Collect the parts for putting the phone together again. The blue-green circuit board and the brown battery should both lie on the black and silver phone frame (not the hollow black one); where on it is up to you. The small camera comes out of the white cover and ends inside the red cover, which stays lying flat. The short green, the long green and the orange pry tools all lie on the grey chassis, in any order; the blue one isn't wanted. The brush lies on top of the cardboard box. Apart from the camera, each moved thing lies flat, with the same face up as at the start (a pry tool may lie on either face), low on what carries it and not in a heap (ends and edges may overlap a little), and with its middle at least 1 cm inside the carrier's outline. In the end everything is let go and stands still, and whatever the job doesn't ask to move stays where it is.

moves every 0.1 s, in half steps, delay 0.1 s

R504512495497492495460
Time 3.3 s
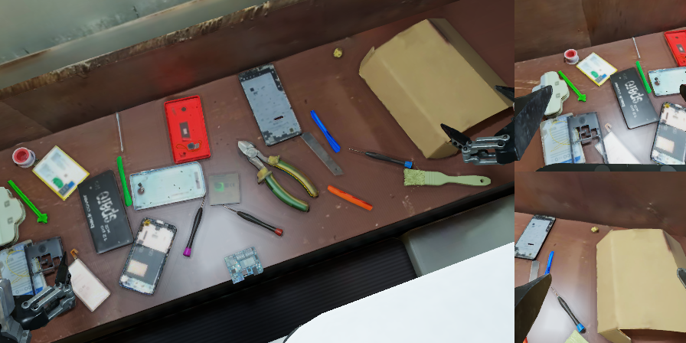C576 R576708325454559566582500557102e626656187 L421707272495559581600499507101e473662133

R508522488496484493460
R515536484493474488460
R519546479491470483460e571452549
R523548480491468483467e571450555
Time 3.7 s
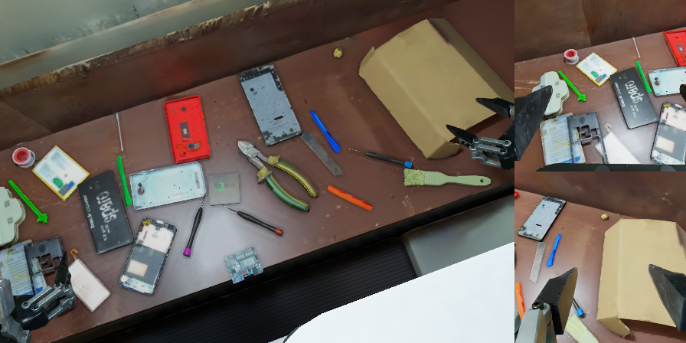C576 R577712323449564557573497568057e634652192 L421707272495559581600499507101e473662133

R520548475491468483479
R524548478491468483492
R520546477490468484500
R522548477491468483500
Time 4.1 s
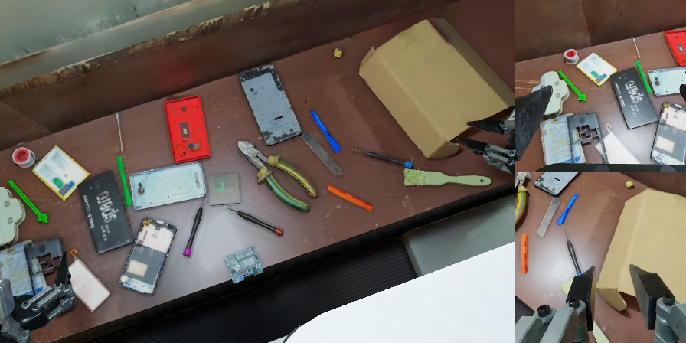C576 R581722318446574540554494584030e646644204 L421707272495559581600499507101e473662133

R520548477491468483500
R518548476490468484500
R518548476490468484500
R512530483493482489500
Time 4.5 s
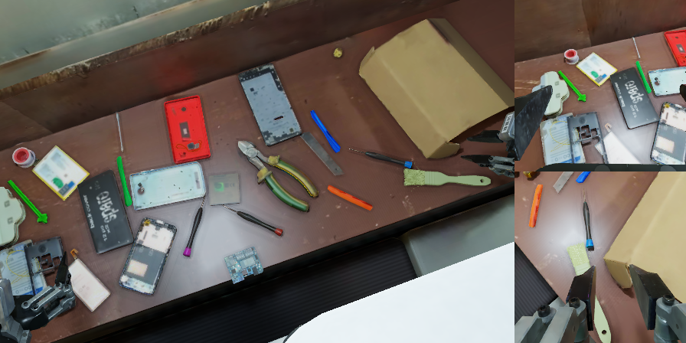C576 R584731313448582523533495594030e653638217 L421707272495559581600499507101e473662133

R510526486494484492500
R510528482495480490500
R510528486495482490500
R505518489495488494500
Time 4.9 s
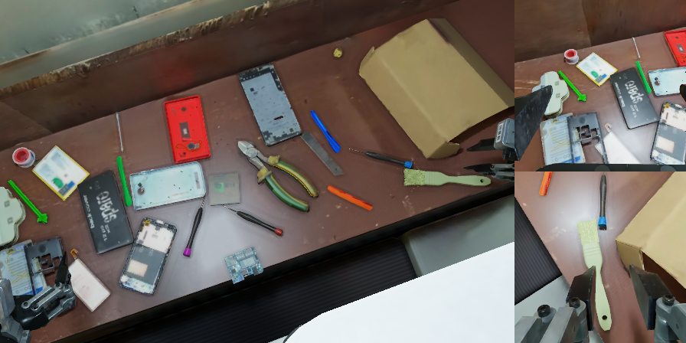C576 R586736310451586513519496598030e657635225 L421707272495559581600499507101e473662133

R507516492497490495500
R504514493497490495500
R504514493497490497500
R504512495497492497500
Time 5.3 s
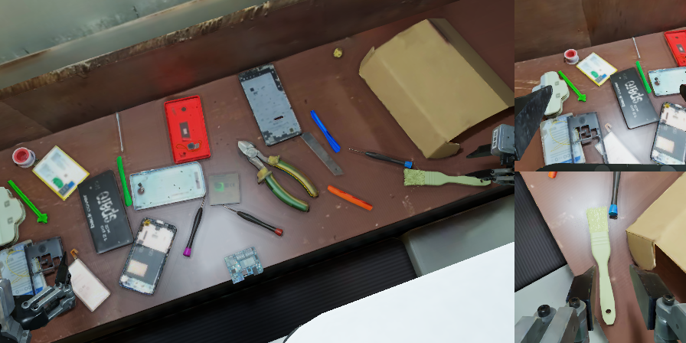C576 R587739309453588507512498599030e658634230 L421707272495559581600499507101e473662133

R506512495497492495500
R504510495497492495500
R504510495499492498500
R503508497
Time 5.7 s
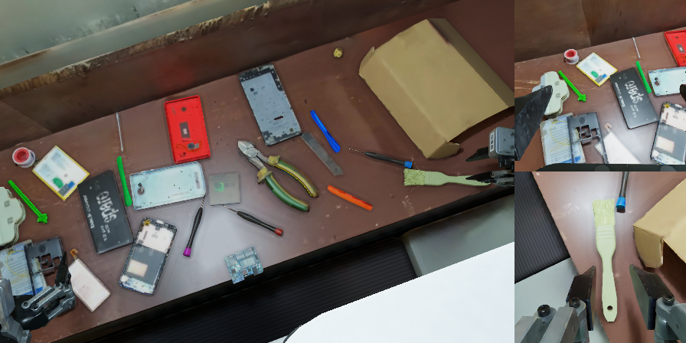C576 R588741308456589503506500600030e659633234 L421707272495559581600499507101e473662133

R502504499
hold
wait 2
R492520500
R484540497
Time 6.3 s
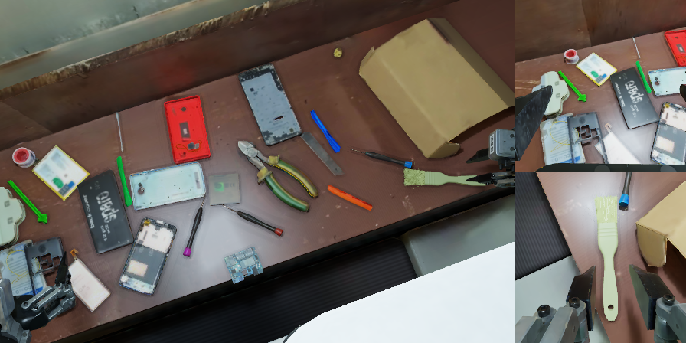C576 R588742307456590503505499600030e659633236 L421707272495559581600499507101e473662133

R485554493
R489560495498502499500
R495546496
R499528498
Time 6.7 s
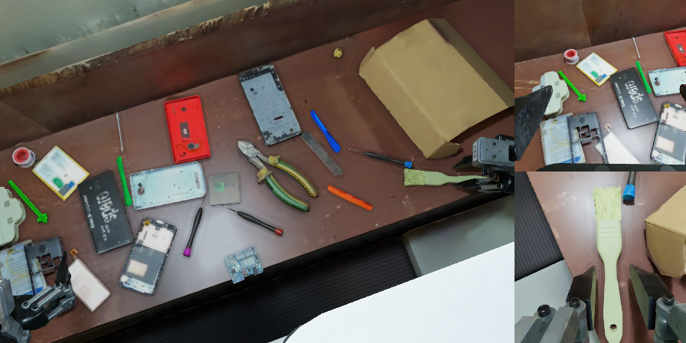C576 R586752307456590503506499600030e659634242 L421707272495559581600499507101e473662133

R500514500
R500508500
R500504500
hold
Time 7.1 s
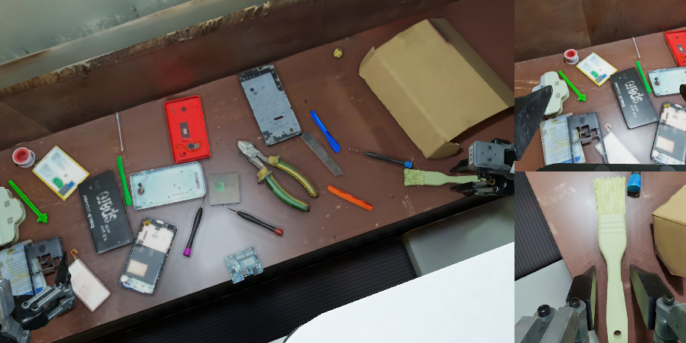C576 R586755307456590503506500600030e659635244 L421707272495559581600499507101e473662133

R499502502500500500478
R498500501500500500478
R498500501500500500484
hold
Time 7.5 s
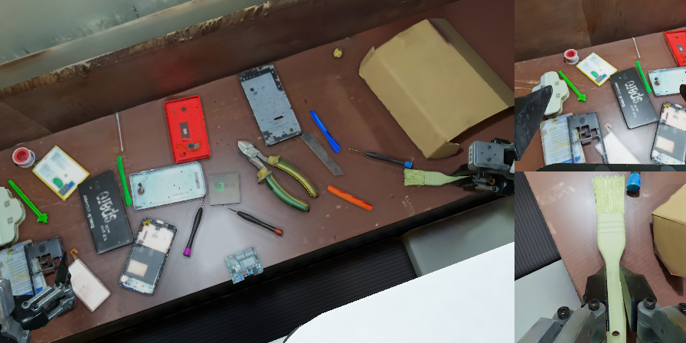C576 R586756307456590503506500600012e659635244 L421707272495559581600499507101e473662133

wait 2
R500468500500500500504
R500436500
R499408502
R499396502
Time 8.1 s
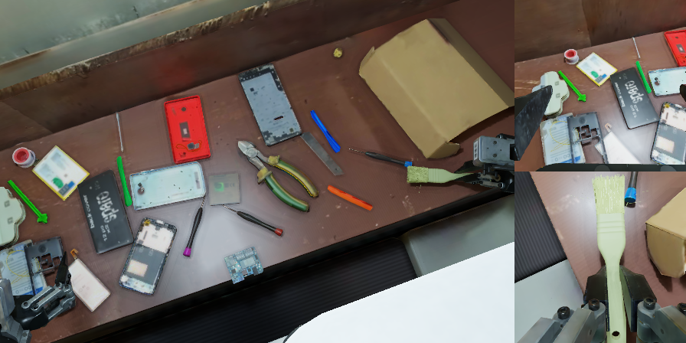C576 R586747306456590502506501600012e659633241 L421707272495559581600499507101e473662133

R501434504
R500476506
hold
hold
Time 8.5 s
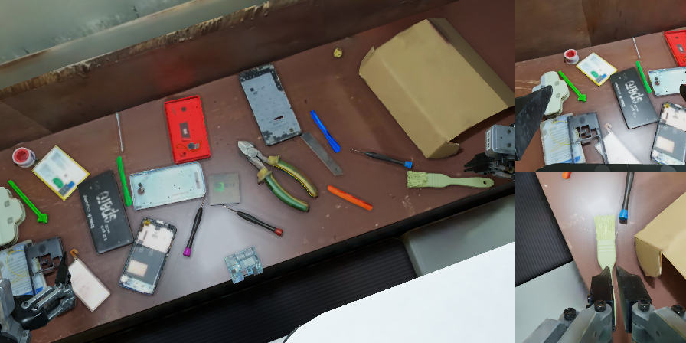C576 R586737307456590503505500600007e659631235 L421707272495559581600499507101e473662133

R500500500
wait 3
R506508500500500500523
R511516497500500500523
R511516497500500500517
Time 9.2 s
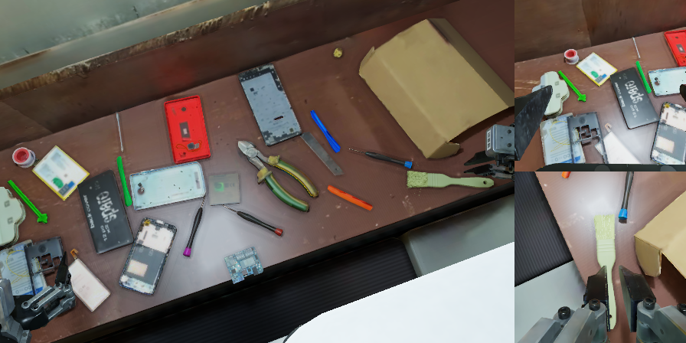C576 R586737307456590503506500600018e659631235 L421707272495559581600499507101e473662133

R509514497500500500505
R509514497
R509514497
R509514497
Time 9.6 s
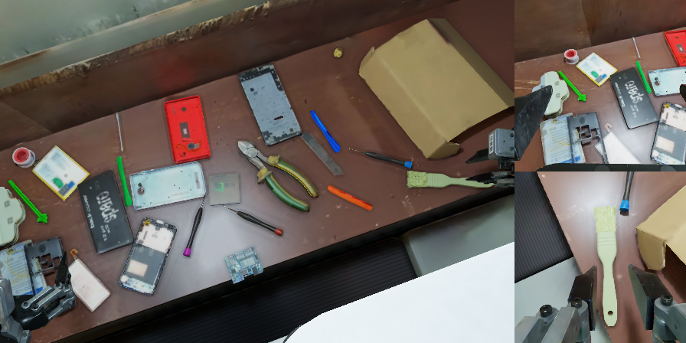C576 R588740307456590503505500600028e659631234 L421707272495559581600499507101e473662133

R509512497
R509512499
R509512499
R504508499
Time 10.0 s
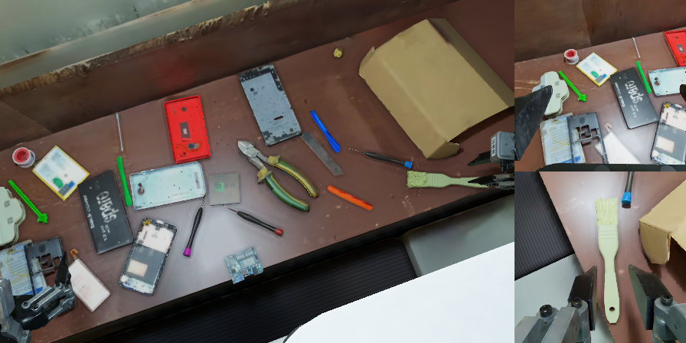C576 R589742306456590503506500600028e659631234 L421707272495559581600499507101e473662133

hold
hold
hold
R494520500
R487540502
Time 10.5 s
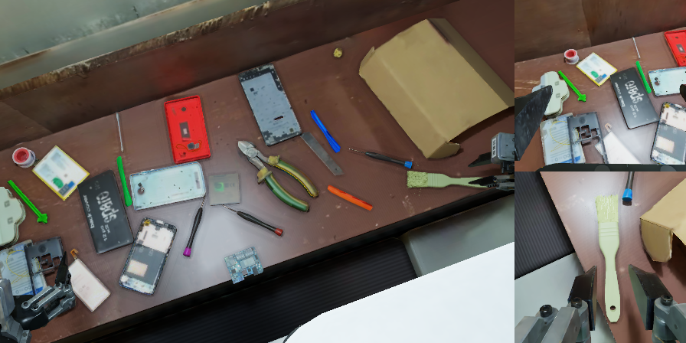C576 R590743306456590503506499600028e659632235 L421707272495559581600499507101e473662133

R486556498
R489560496498498501500
R495546494
R501528498
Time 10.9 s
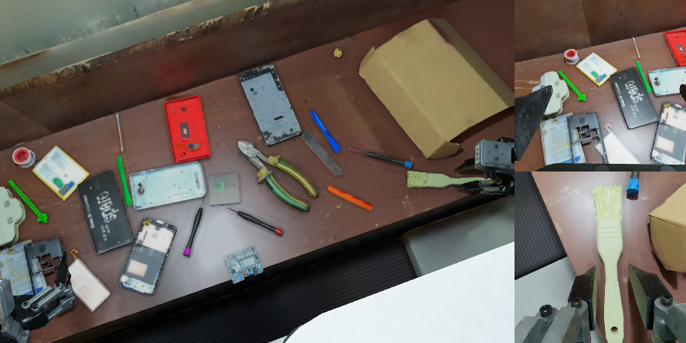C576 R587753306456590502505500600028e659633242 L421707272495559581600499507101e473662133

R500514500
R499508502
R499504502
hold
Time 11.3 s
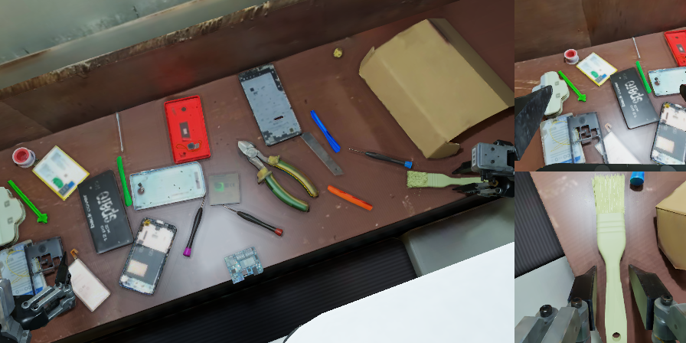C576 R587756306456590502505500600029e659634244 L421707272495559581600499507101e473662133

R501502498500500500477
R501502498501500498477
R501502498501500498484
R501500498500500500494
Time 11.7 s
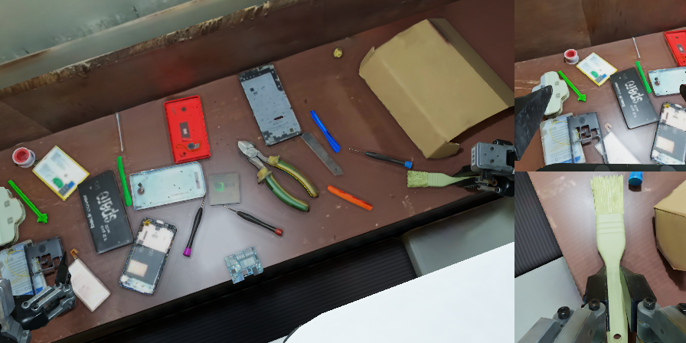C576 R587756306456590502505500600012e659634245 L421707272495559581600499507101e473662133

R501500498500500500494
R501500498500500500494
R501470498
R500438500
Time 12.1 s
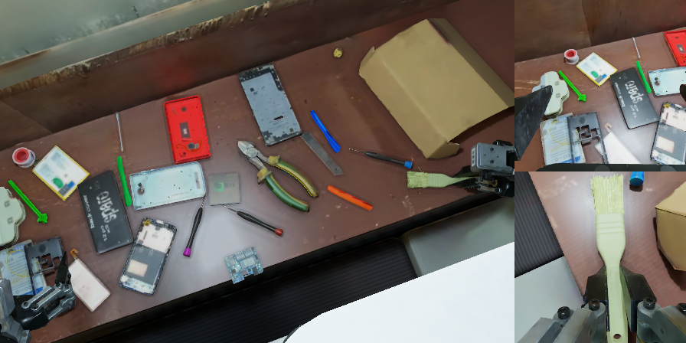C576 R587756306456590502505500600012e659634243 L421707272495559581600499507101e473662133

R498406506
R498392508
R498432508
R498474508
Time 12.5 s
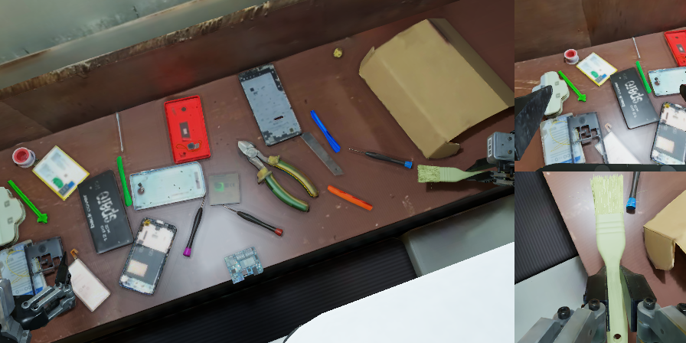C576 R588741305456590501505501600012e659631235 L421707272495559581600499507101e473662133

R499496502
hold
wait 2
R494498525500508500490
R492496548500518500490
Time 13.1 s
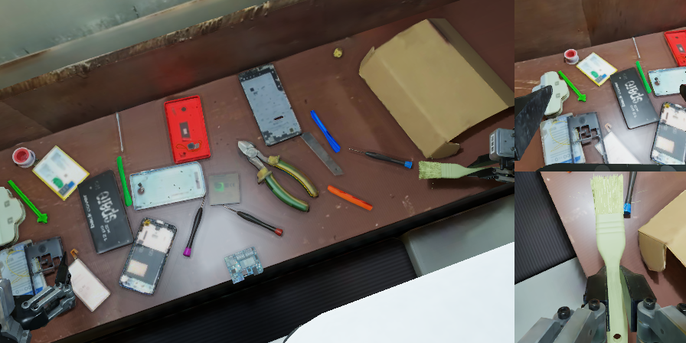C576 R587738307456590503506500600012e659631235 L421707272495559581600499507101e473662133

R490496566502524501490
R490496572500528500490
R492496560500522500490
R489496562502522501490
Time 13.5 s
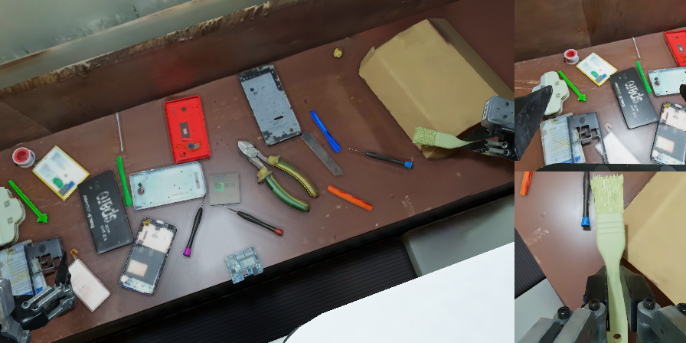C576 R585737319457590510523500597012e659633240 L421707272495559581600499507101e473662133

R490498568500526500490
R490496560500522500490
R491496562500522500490
R490496568500526500490e501484559
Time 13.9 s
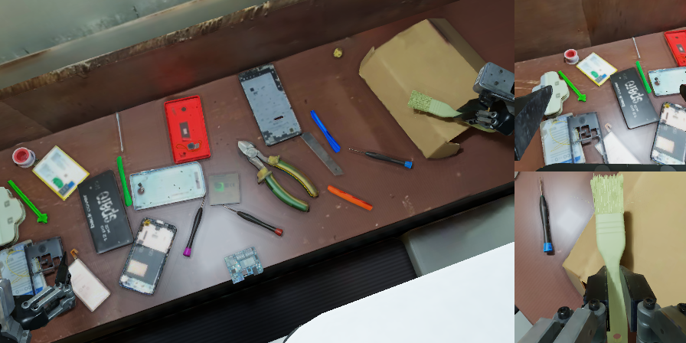C576 R583736330459590517538500593012e659636246 L421707272495559581600499507101e473662133

R491496562502522499490e500472561
R497502551501522498490
R496504547498526499490
R495500542501522498490e497478545
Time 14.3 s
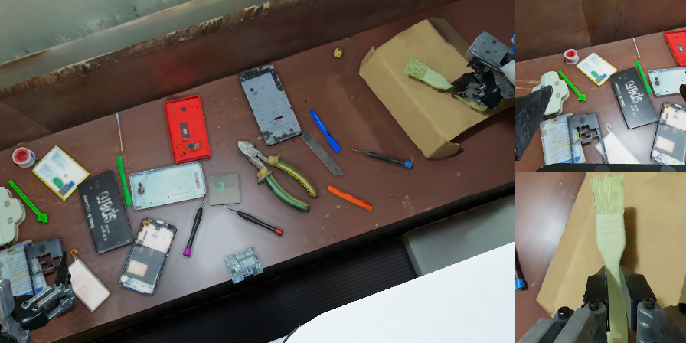C576 R581735343463590525556500583012e659633258 L421707272495559581600499507101e473662133

R496512526500510500490e498454556
R500526513
R506532506
R504522507
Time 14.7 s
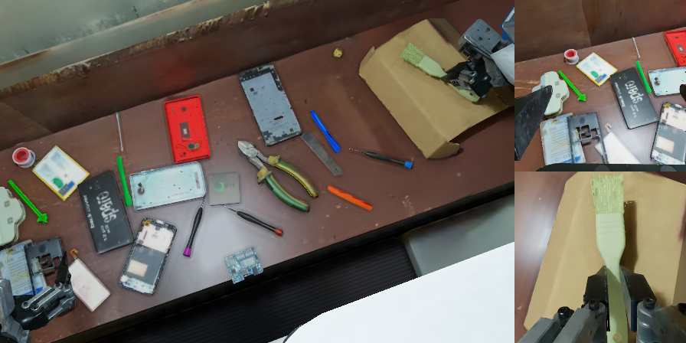C576 R580737348465589527562500579012e658628266 L421707272495559581600499507101e473662133

R500516508e494496519
R500512508e495498515
R502512507
R502512507
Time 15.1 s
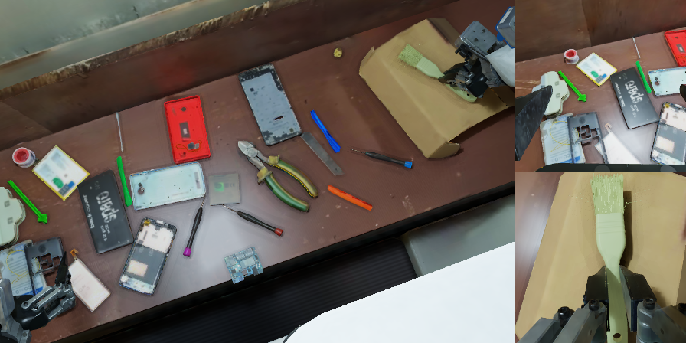C576 R580741350465590527561500579012e657628270 L421707272495559581600499507101e473662133

R501512504e497510503
R500510506e498502508
R501506504501502498514
R501502504501502498513
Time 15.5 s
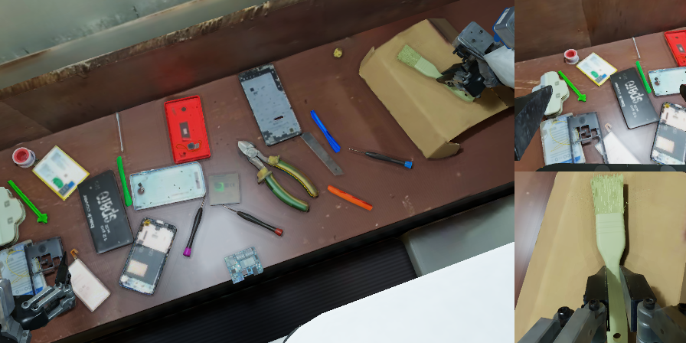C576 R580743350465590527562500579012e656630270 L421707272495559581600499507101e473662133

R498500499500500500511
hold
hold
hold
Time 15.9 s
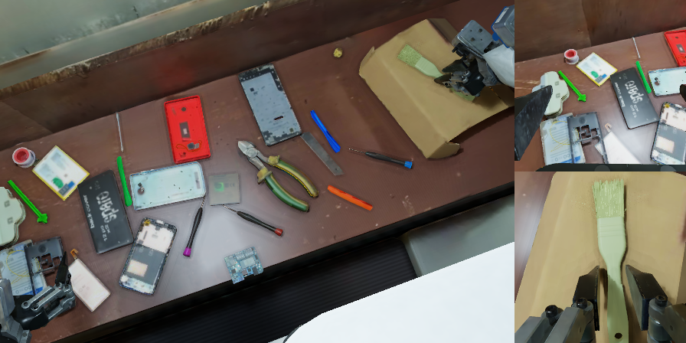C576 R580743351466590528562500578024e656629270 L421707272495559581600499507101e473662133

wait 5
R499474498
R497446497
R473444492502494499500
R449462476501486498500
R450478472499488502500
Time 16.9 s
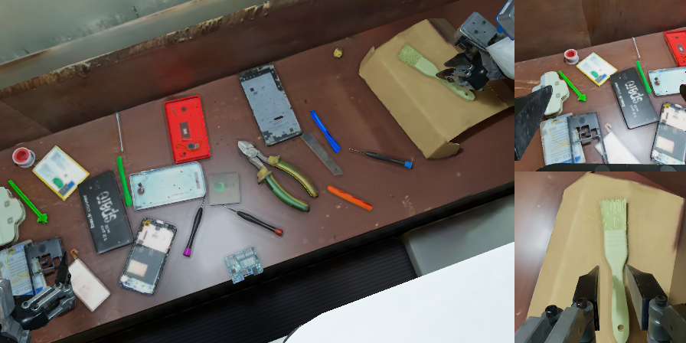C576 R577735349466590527560499580024e656620274 L421707272495559581600499507101e473662133

R445486483501490502540
R440498477502488501540
R421498472501486504533e492572491
R427500471501486502514e488536517
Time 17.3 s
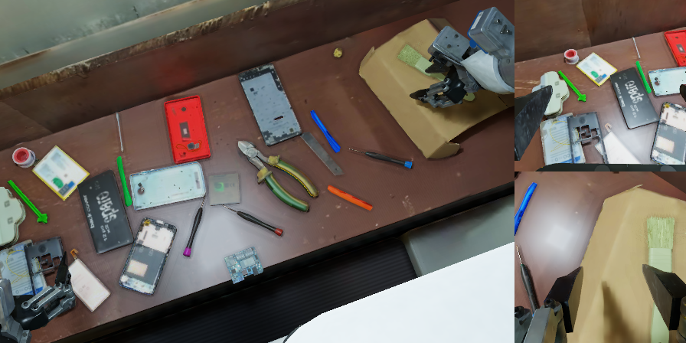C576 R566734343463590523553500585057e656630271 L421707272495559581600499507101e473662133

R428502469501486502505
R430504468499484502500
R430504470500484500500
R431504473500484500500
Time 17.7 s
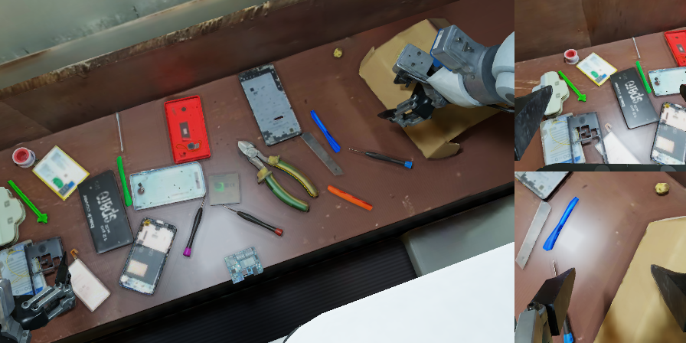C576 R554735337460590520545500589066e654634275 L421707272495559581600499507101e473662133

R430502470500484500500
R430502470502486501500
R430502470502484501500
R431504466500484500500
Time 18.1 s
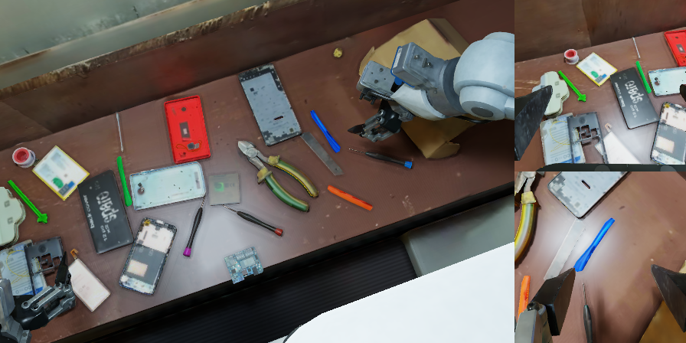C576 R539737330459590515534500594066e648635287 L421707272495559581600499507101e473662133

R432504471500484500500
R432504469500484500500
R434506471502484501500
R434506471502484499500
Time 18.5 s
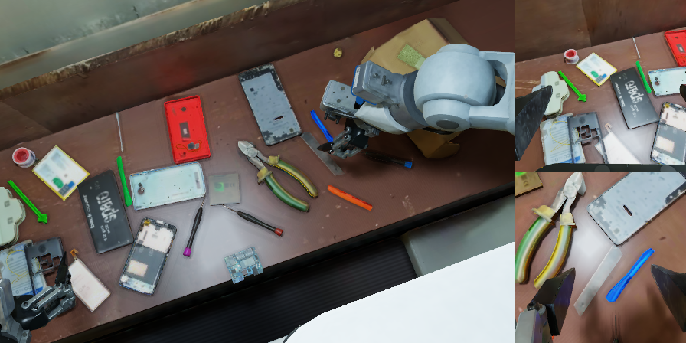C576 R526738323457590510524500597066e640636298 L421707272495559581600499507101e473662133

R434506469501484498500e443498562
R434506471500484500500
R435506474502486501500
R434506471502486501500e435502553
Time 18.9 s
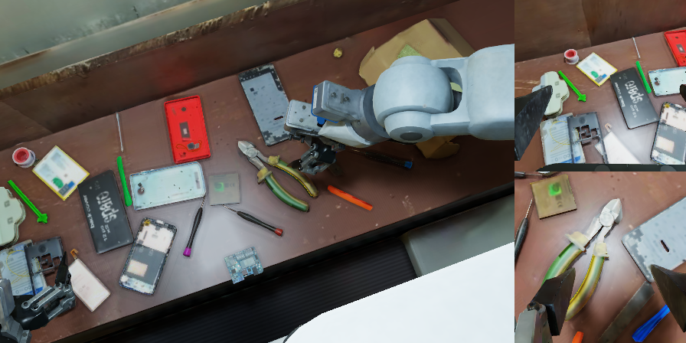C576 R513739316456590506513500599066e630638308 L421707272495559581600499507101e473662133

R434506471501484498500e429498554
R436506476501484498500
R438506477502486501500
R444506477502488501500
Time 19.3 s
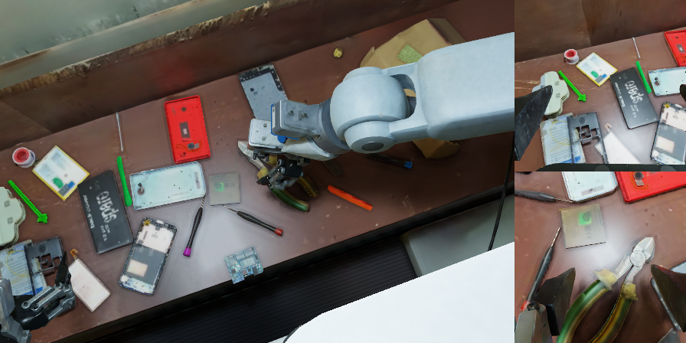C576 R499740310455590501503500600066e617639317 L421707272495559581600499507101e473662133

R462506482501492498500e444486533
R468504488501492498500e446476532
R470502495502492499500
R473502494502494501500
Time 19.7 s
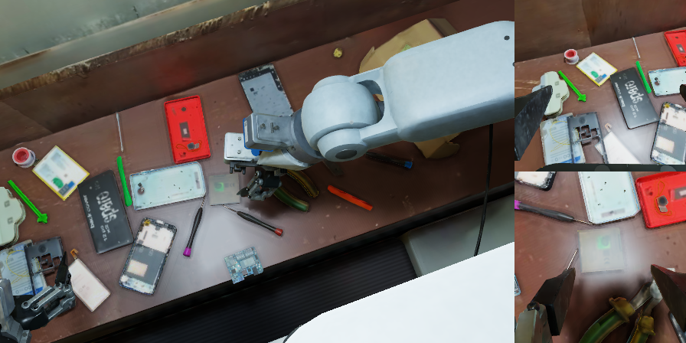C576 R491741306456590498496500600066e607638323 L421707272495559581600499507101e473662133

R477502493
R483504495500496500500e459468523
R483502495e454458526
R489500507505496497500
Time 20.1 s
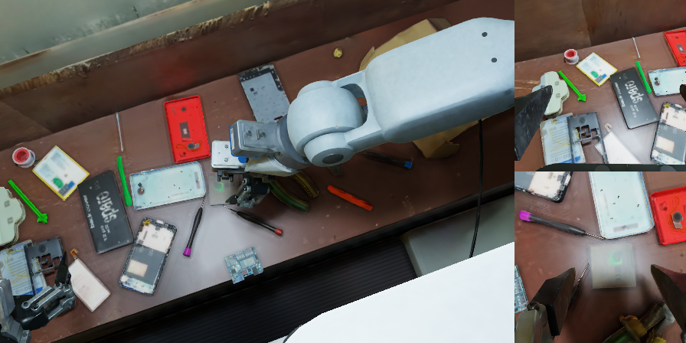C576 R487742303455589496494501600066e600636326 L421707272495559581600499507101e473662133

R491500503
R489502496e469472513
R488502498500498500500e462462515
R493500504
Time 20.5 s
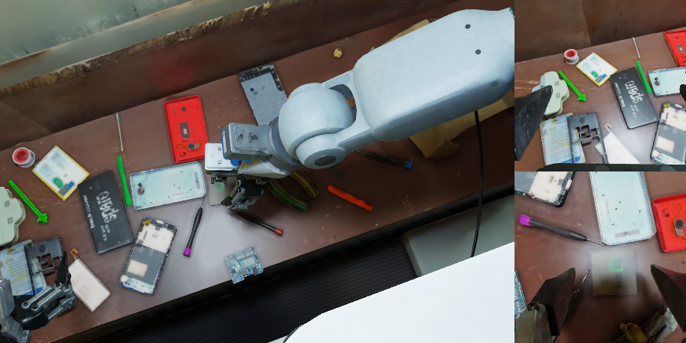C576 R485742302456590496492501600066e595632328 L421707272495559581600499507101e473662133

R498500508
Re488486505
Re491488503
R498498506
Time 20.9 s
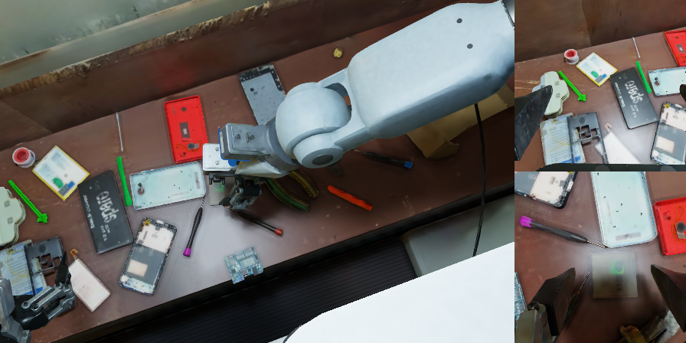C576 R484742302456590496492501600066e592628330 L421707272495559581600499507101e473662133

hold
hold
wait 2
R492520500
R484542499
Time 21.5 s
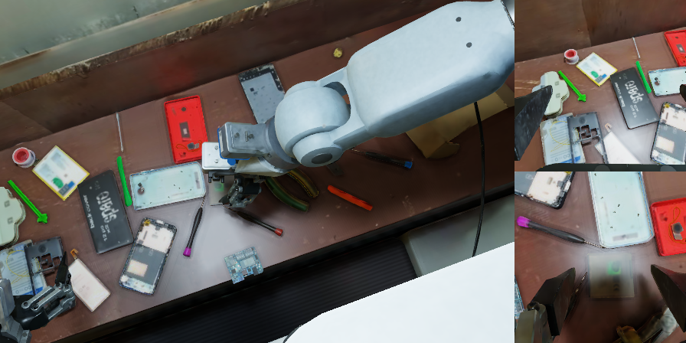C576 R484742303456590496492500600066e591628330 L421707272495559581600499507101e473662133

R489562496e455518505
R494568498e455518503
R502552501
R504532501
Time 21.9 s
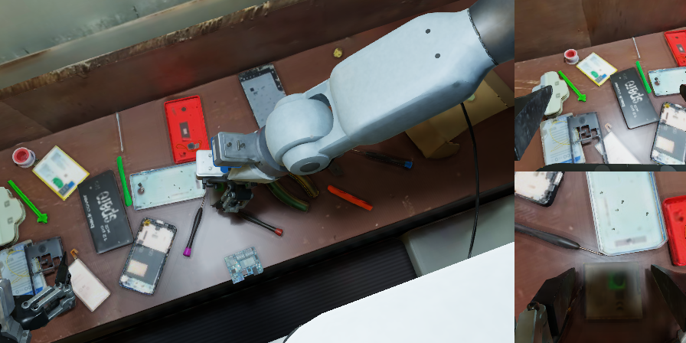C576 R481753303456590496492500600066e584632330 L421707272495559581600499507101e473662133

R501516498
R501510496
R501506496e482484505
R501504496e479480506
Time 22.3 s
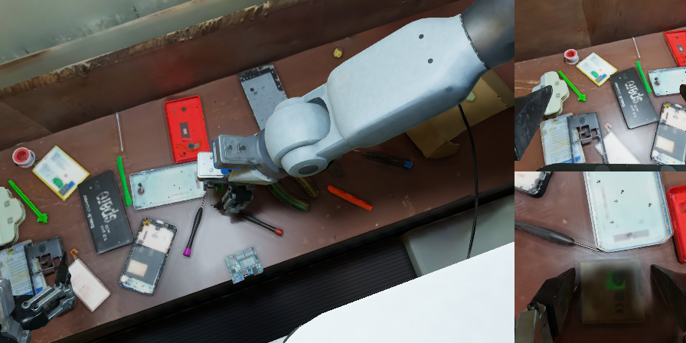C576 R481756303456590496492500600066e582633330 L421707272495559581600499507101e473662133

R503500503502498499479
R503500503500500500479
R501500498500500500484
R502502501500500500493
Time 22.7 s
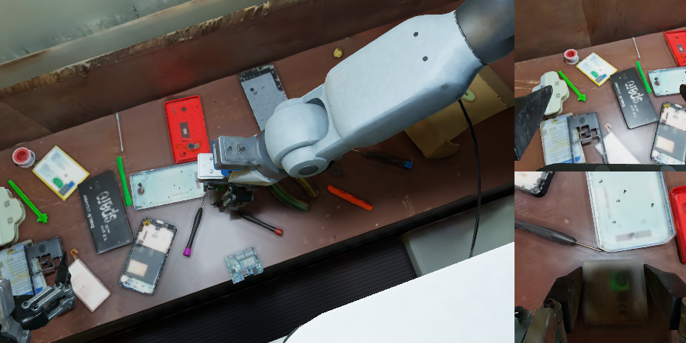C576 R481756303456590496491500600053e580631331 L421707272495559581600499507101e473662133

R501502498500500500493
R502502499500500500493
R502484499
R502466499
R498442501
R493428504
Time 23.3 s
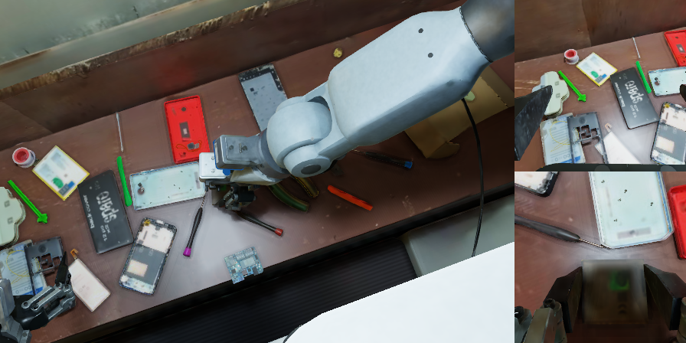C576 R482753302457590496491500600053e581629331 L421707272495559581600499507101e473662133

R493450502
R493478502e498480501
R498494499e493488502
R498496501
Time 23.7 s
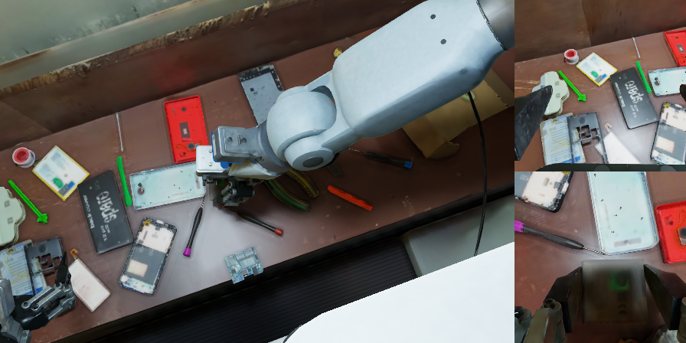C576 R482746303456590496492500600053e583624332 L421707272495559581600499507101e473662133

R498496501
R496496499
R496496499
R496498499
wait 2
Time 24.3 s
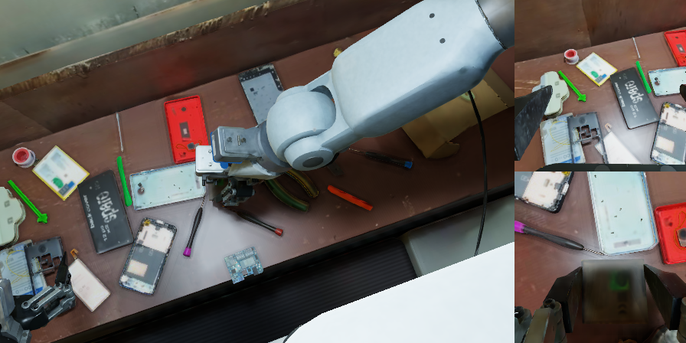C576 R481745302456590496491500600053e582623332 L421707272495559581600499507101e473662133

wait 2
R481500488500506500490
R461500476500514500490
R446502456498518499490
R442502451498520499490
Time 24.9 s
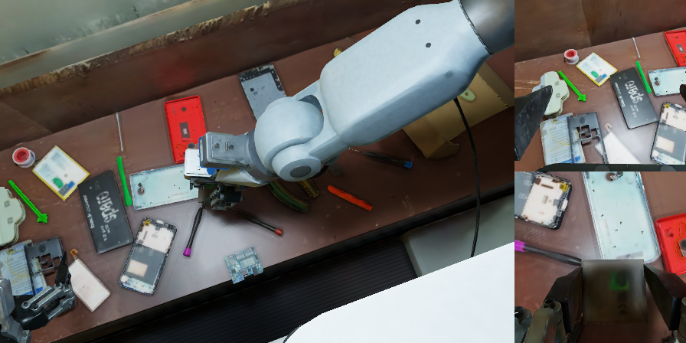C576 R476745300456590500499499600053e578626332 L421707272495559581600499507101e473662133

R445502454498518499490e441536494
R446502456499518502490e440540490
R443502460499520502490
R448504457498518499490
